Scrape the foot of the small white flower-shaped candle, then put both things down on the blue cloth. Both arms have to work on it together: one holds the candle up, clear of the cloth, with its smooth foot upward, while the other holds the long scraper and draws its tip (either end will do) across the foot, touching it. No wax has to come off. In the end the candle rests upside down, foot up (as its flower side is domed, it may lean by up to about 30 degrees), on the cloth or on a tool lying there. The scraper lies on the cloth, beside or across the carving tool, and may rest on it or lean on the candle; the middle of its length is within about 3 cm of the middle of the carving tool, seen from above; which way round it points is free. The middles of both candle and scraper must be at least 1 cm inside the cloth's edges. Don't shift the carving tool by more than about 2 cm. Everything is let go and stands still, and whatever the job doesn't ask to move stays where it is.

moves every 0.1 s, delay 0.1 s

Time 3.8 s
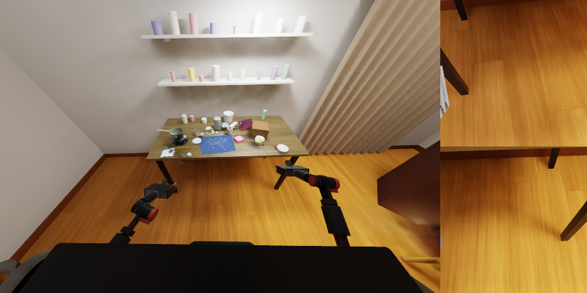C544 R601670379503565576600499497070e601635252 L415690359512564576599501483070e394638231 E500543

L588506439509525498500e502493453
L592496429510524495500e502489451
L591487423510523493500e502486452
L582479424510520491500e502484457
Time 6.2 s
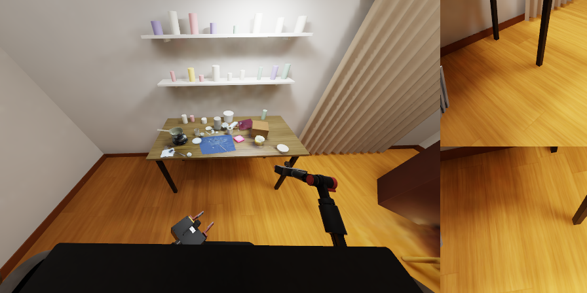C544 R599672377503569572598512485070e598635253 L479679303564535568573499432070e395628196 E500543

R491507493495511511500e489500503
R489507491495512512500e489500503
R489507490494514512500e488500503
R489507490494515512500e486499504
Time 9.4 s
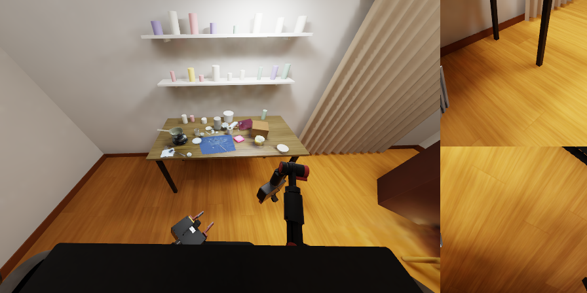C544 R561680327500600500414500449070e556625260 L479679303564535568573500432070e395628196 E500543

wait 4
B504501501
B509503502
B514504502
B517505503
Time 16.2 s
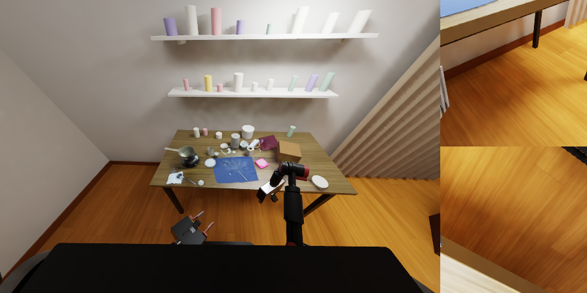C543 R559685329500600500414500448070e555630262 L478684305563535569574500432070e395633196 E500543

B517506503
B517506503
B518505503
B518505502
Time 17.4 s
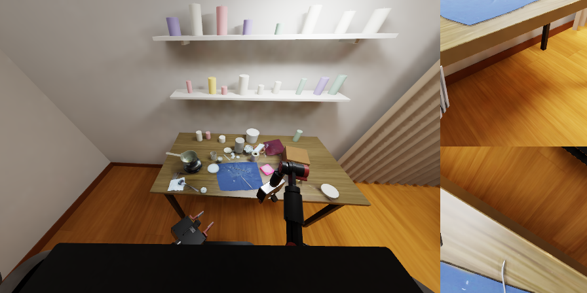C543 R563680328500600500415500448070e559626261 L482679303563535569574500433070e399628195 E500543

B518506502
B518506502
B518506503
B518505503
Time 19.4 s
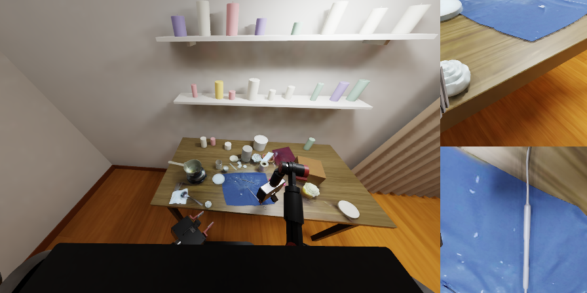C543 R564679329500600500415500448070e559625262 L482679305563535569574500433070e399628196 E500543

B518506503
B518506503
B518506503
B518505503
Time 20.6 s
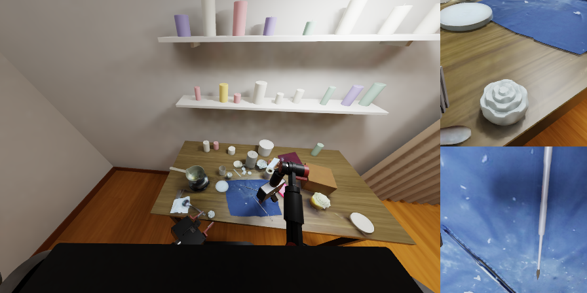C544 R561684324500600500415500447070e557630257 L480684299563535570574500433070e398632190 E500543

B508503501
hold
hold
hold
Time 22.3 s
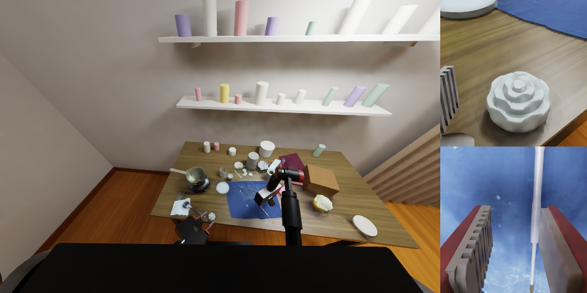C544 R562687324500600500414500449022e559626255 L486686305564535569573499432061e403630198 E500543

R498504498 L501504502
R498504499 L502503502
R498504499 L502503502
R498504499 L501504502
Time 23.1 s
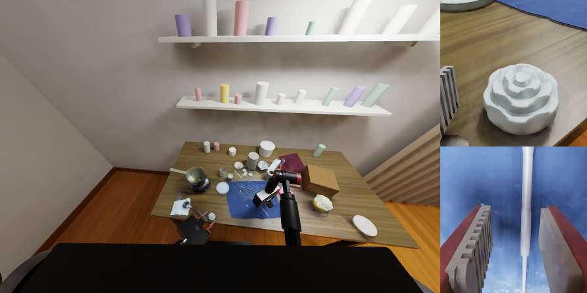C544 R561690323500600500414500449022e559627254 L487690306564535569573499432060e405632200 E500543

R499502499 L501502501
hold
hold
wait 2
R499501500500500500493 L501501502
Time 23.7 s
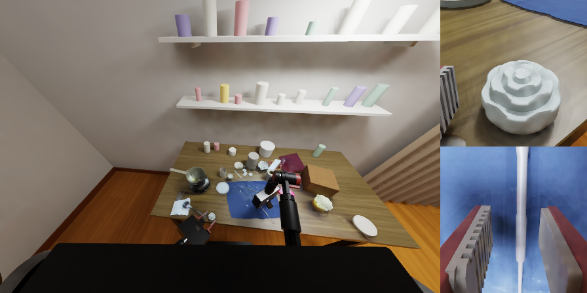C544 R560691323500600500414500449022e559627253 L487690306564535569573499432060e405632201 E500543

R498502500500499500493 L502502503
R498502499 L502502503
R499502499 L502502502
R500503500 L502502503
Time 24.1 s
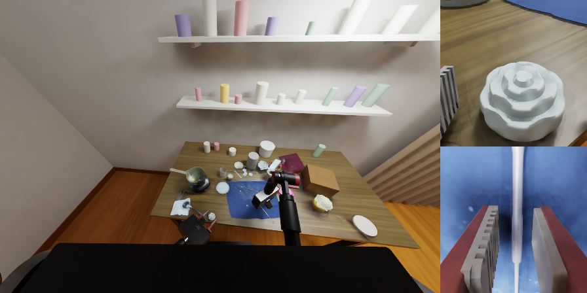C544 R560692322500600500414500449015e558627253 L488691307564535569573499432060e406632202 E500543

R500503500 L501501502
R500502500 L501501502
R500503500 L502501503
R500504500 L501500502
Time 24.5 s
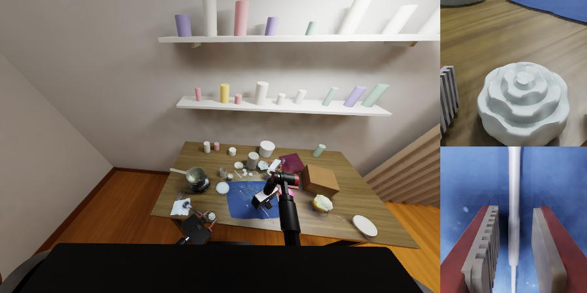C544 R559693323500600500415500448015e558627253 L488692308564535569573499432060e407633203 E500543

R500503500
R500503500
R500504500
R500504500
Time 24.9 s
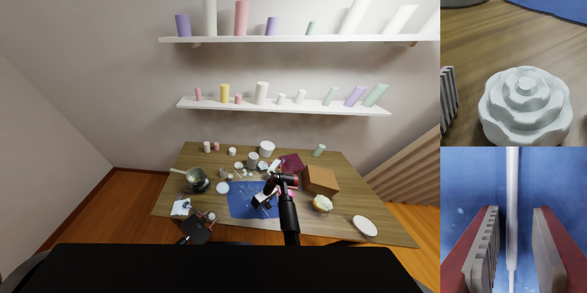C544 R559694323500600500415500448015e559627253 L489692309564535569573499432060e407633203 E500543

R500503500
R500503500
R500503500
R500500500
R500500500
R500500500
R500499500
R500499499
hold
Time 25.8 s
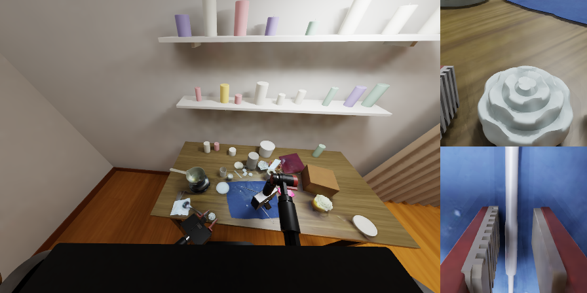C544 R559695323500600500415500448015e559627252 L489692309564535569574499432060e407633203 E500543

hold
hold
R500500500500500500484 L500501500500500500460
R500500501500500500484 L500501500500500500460
R500500501500500500494 L500500500500500500460
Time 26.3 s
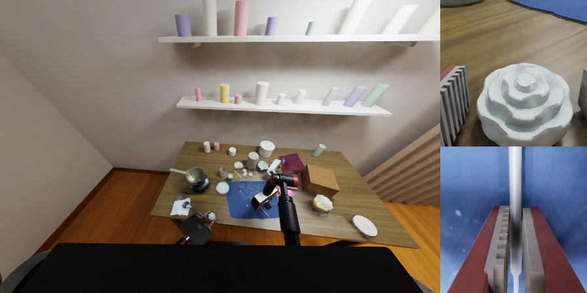C544 R559695323500600500415500448005e559627252 L489692309564535569573499432045e407633203 E500543

L500500500500500500462
L500500500500500500462
L500500500500500500462
R500492500 L500493500
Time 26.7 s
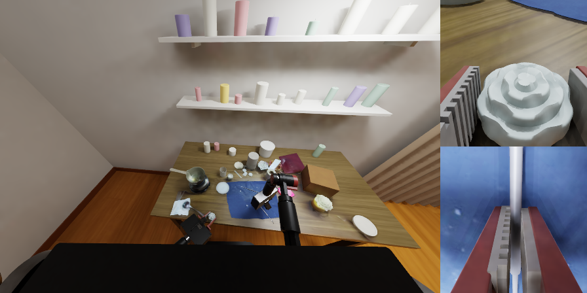C544 R559695323500600500415500448004e559627253 L488692309564535569573499432039e407633203 E500543

R500485500 L500485500
R500476500 L500475500
R500468500 L500469500
R500466501 L500466499
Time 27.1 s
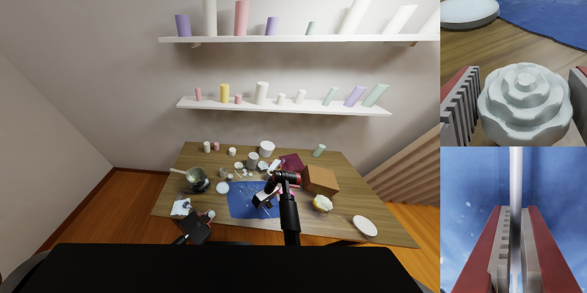C544 R559687322500600499414499449004e558626254 L489684310563535569574500432039e405632201 E500543

R500466501 L500467499
R499480500 L500482499
R499495500 L500497499
hold
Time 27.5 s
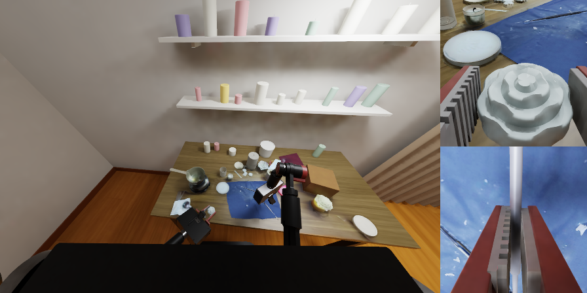C544 R559676323500600500414500449004e556625256 L489672310564534569574500432039e403631199 E500543

hold
hold
R500499501499498500496 L503499503494499494490
R499497501499496499496 L507498506489497488490
R499496502500496499496 L508498507488497487490
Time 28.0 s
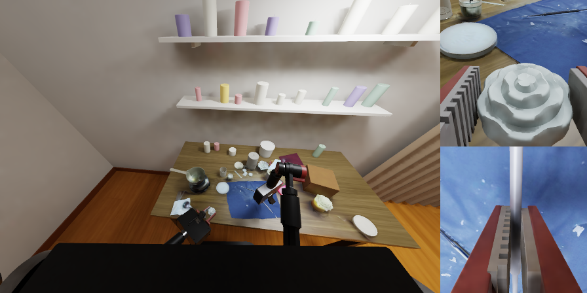C544 R559676322500600499415500447004e556625257 L490673310565535567574491434039e402632201 E500543

R499496501500496499496 L508498506488497487490
R499496501499495499496 L507497507488497487490
R499496501499495500496 L508498506488498487490
R499496501499496500496 L508498506489498487490
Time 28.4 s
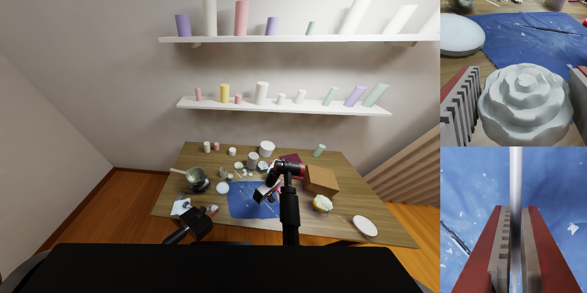C544 R558674323501600499419500442004e556624258 L493672313569534564573464442039e402634206 E500543

R499496501499496499496 L508498507488497487490
R499496502499495499496 L508498507488497487490
R499496502499495499496 L507497507488497487490
R499496501499496499496 L508497507488497487490
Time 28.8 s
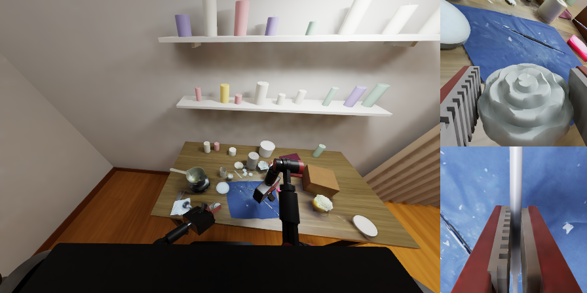C544 R557673323502600498423500437004e557624260 L497671315573532561565440454039e401636212 E500543

R498496501499496499496 L508497507488497487490
R499496501500495499496 L508498506488497487490
R499496501500495500496 L508498506488498487490
R499496501499496500496 L508498506488498487490
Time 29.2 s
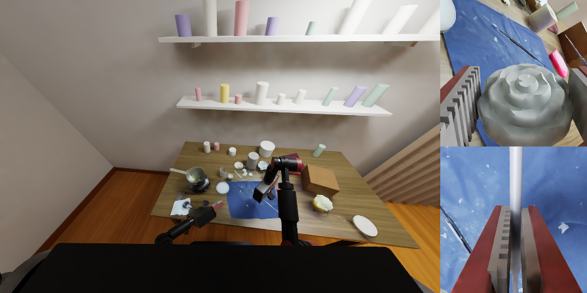C544 R557671324504600497427501432004e557623261 L500670318576528559553421470039e400637218 E500543

R499496501499496499496 L507497507488497487490
R499496502499495499496 L507498507488497487490
R499496502499495499496 L508498507488498488490
R499496501499496499496 L508498507487498488490
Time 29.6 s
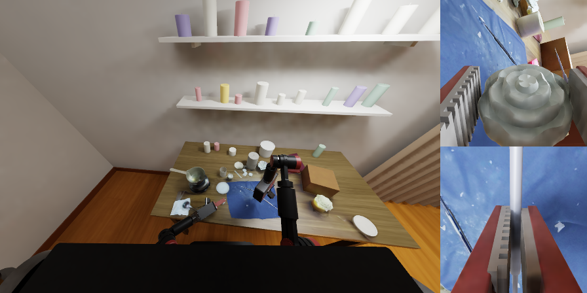C544 R556669324505600497431501427004e557623263 L504670320579524557536408489039e400638224 E500543

R499496501499496499496 L507498507487498488490
R499496501499495500496 L507499506487498488490
R499496501499495500496 L508499507486498488490
R499496501499496499496 L508499507486498488490
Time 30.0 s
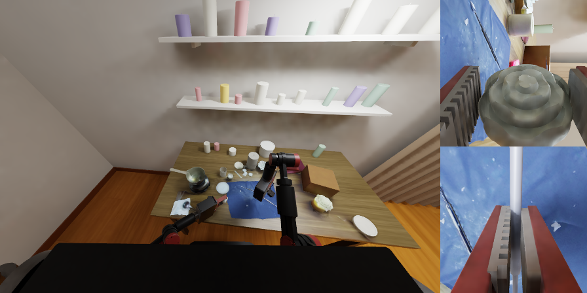C544 R556668325506600496436501423004e557622264 L507669323581521555519402510039e399639231 E500543

R499496501500496499496 L507499507487499489490
R499496502500495499496 L508500506486499489490
R499496502499495499496 L507500507486499489490
R499496501499496499496 L507500506486500490490
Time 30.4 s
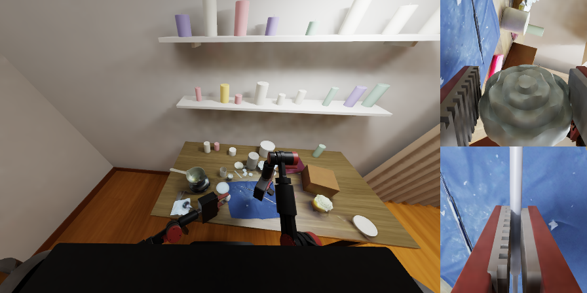C544 R555666325508600496441501419004e557622266 L511669326583518552501405531039e397638240 E500543

R499496501499496499496 L508500507486500490490
R498496501499495500496 L508501507486500489490
R498496502499495500496 L507501507486500490490
R499497502499496499496 L505500509486500491490e495487537
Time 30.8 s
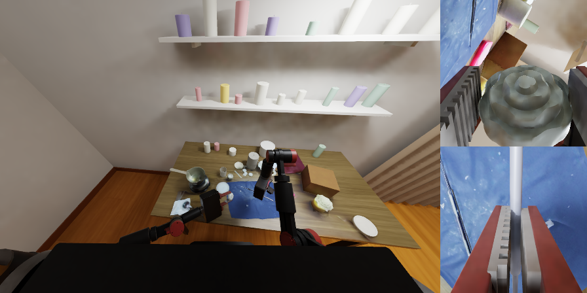C544 R555665326509600495447501415004e558621267 L514670328586516548486416552039e392635256 E500543

R499496501499496499496 L507500508486501490490
R498496501499495499496 L507501507487501490490
R498497502499495499496 L507500507487500491490
R497497502499496499496 L508500506487501490490
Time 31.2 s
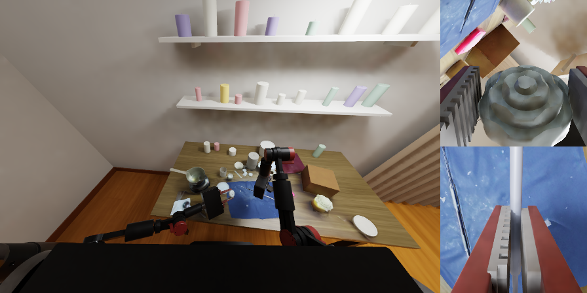C544 R554663327511599495452501412004e558620269 L517671331588514545474434571039e393632267 E500543

R497496502500496499496 L508502506486501490490
R499498501 L505501503494501496490
R498499501499497500496 L505500503494500495490
R497498502499496500496 L506500505489500492490e511500502
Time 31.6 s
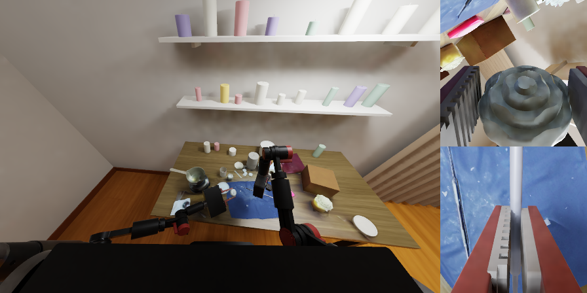C544 R553662327512599495456501410004e557619270 L519671333590511542468451581039e397631269 E500543

R498498501 L504500504491500494490
R496499501499498499496 L504500503493500495490
R495499503 L505501503491500494490
R495499503500498500496 L505500504492500494490
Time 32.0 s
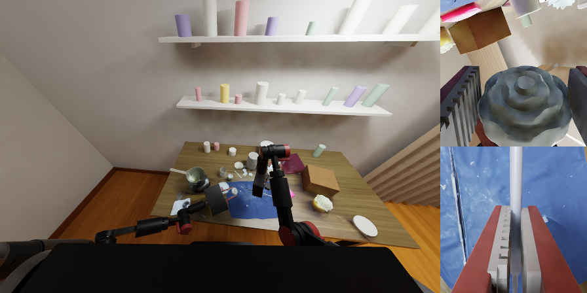C544 R552662328513599494460500408004e557619271 L521672335591508541463466587039e400631270 E500543

R497500501 L503499503495500496490
R497500501 L503499502496501497490
R497501502 L503500502495501496490
R496501502 L503501502495500496490
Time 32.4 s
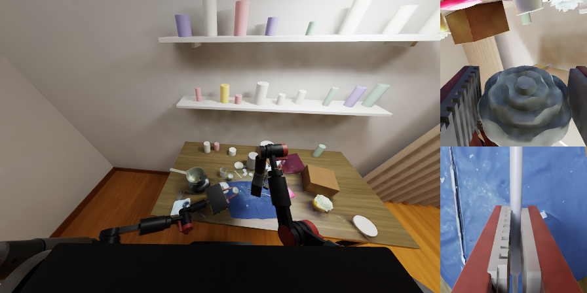C544 R550662328513599495461500408004e556618272 L523672336591506540462477590039e403631272 E500543

R496501501 L503500502495500496490
R496501501 L503500502494500496490
R498503502 L502503502496501497490
R498503502 L501503502496501497490
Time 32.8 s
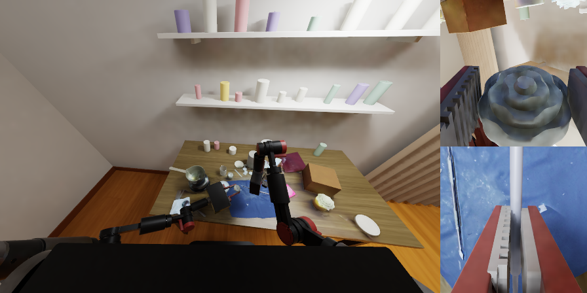C544 R543661327513599494461500408004e550619272 L519669335591503541460485590039e398634270 E500543

R496503502 L502504503495501496490
R496502501e497518514 L503502503494502495490e490527504
R497503502e498521515 L503503503494502495490e489531506
R496503502e495519515 L502504503494502496490e490530507
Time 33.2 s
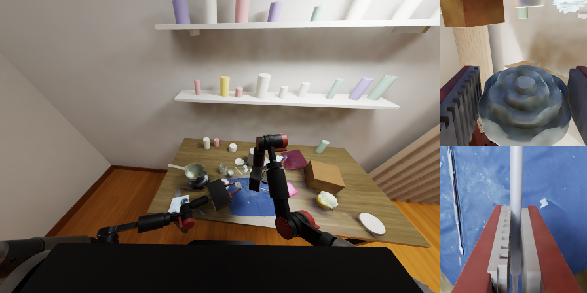C543 R545652331513599495462500408004e553614278 L524660338591502541459494591039e399631274 E500543

R497503501e495513510 L501503502496502497490e493522505
R499502501e496508505 L500502501499502498490e496513503
L500503500
hold
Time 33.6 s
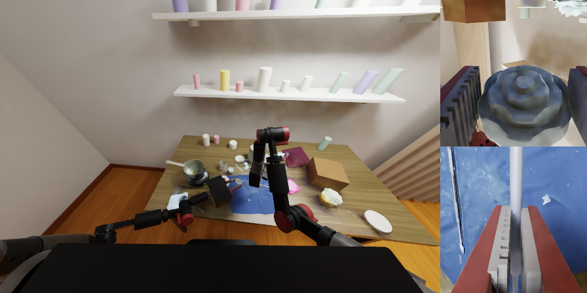C543 R544646331513599495462501408004e552612281 L525655339591501541459500591039e397632274 E500543

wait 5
R499501499 L500500500500500500490
R498503498
R499503498
R499504499
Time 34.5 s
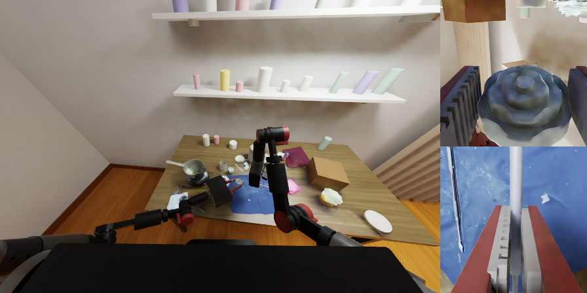C543 R544646331513599495462500407004e552612281 L525654339591501541459500591039e397632274 E500543

R499504499
R499503499
R499504499
R498504499
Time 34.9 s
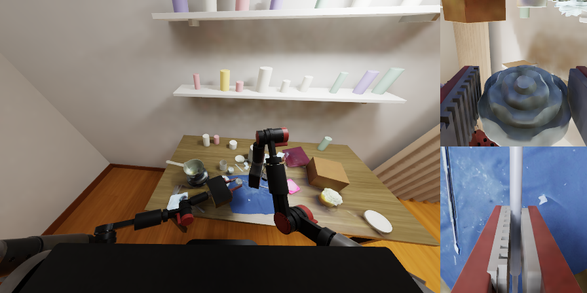C543 R544648330513599495462500407004e552613280 L525654339591501541459500591039e397632274 E500543

R499503500
R499503500
R499504499
R499504499
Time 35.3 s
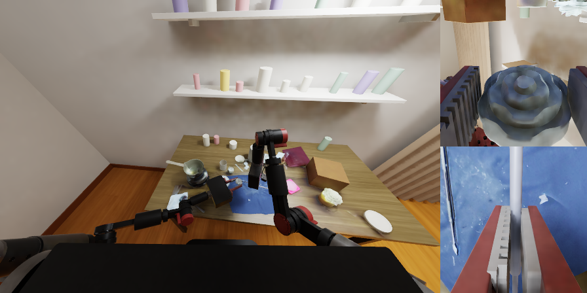C543 R543649330513599495462500407004e552613279 L525654339591501541459500591039e397632274 E500543

R498504499
R498504500
R499503500e505503502
R500500500
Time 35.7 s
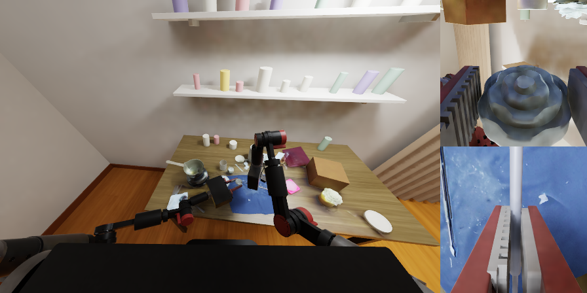C543 R543650330513599495462500407004e552614278 L525655339591502541459500591039e397632274 E500543

R500500500
hold
hold
R497500501
R495500502
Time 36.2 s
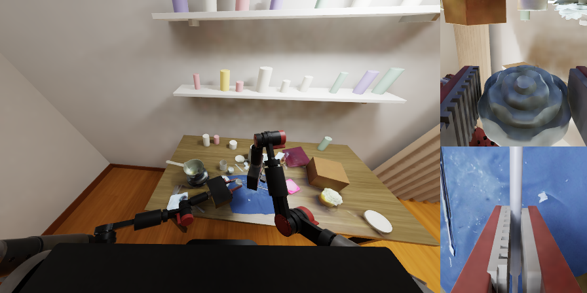C543 R542650330513599495462500408004e553614279 L525655339591502541459500591039e397632274 E500543

R497500501
R497500501
R496500501
R497500501
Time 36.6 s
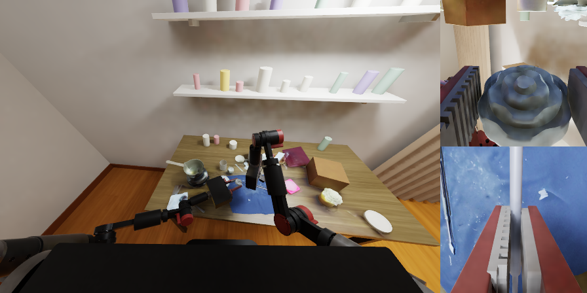C543 R541650331513599495461500408004e552613279 L524656339591502541459500591039e397632274 E500543

R496500502
R495500502
R496500501
hold
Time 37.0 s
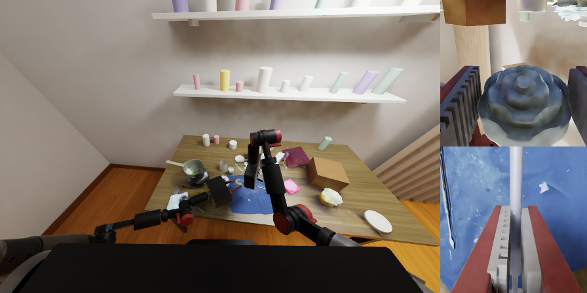C543 R540650331514599495461501408004e551612280 L524656339591502541459500591039e397632274 E500543

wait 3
R502501499
R504502498
R505502498
R505502498
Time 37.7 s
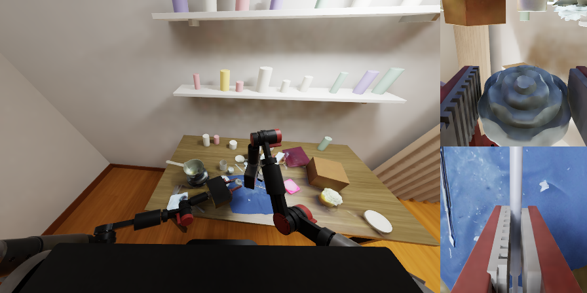C543 R540650331513599495462501408004e551613279 L524655339591502541459500591039e397632274 E500543

R505501498
R505501497
R505502497
R504502498
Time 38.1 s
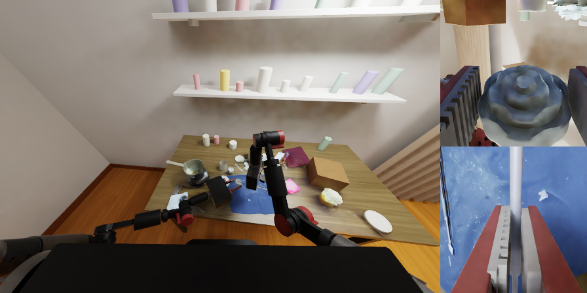C543 R542651330513599495462500408004e552614279 L524655339591502541459500591039e397632274 E500543

R503501499
R503501498
R504502498
R503502498
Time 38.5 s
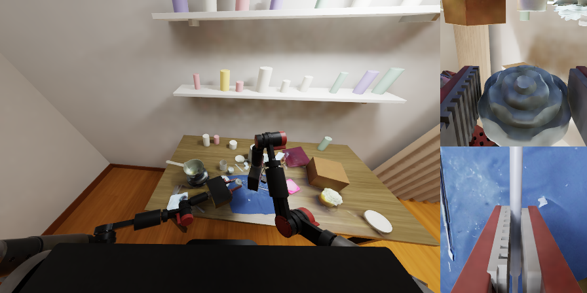C543 R544651330513599495462500408004e553615278 L524655339591502541459500591039e397632274 E500543

hold
hold
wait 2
R506499498 L500503500499500502490
R511498496 L500505500498500505490
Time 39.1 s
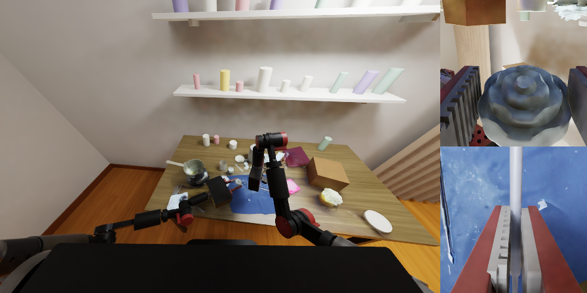C543 R545651329513599495462500408005e554616278 L524655339591502541459500591039e397632274 E500543

R510499497 L500505500498500505490
R510503501 L500506499497500505490
R511506504501500502496 L500507499497500506490e502504493
R506504502 L500505499498500504490e501502497
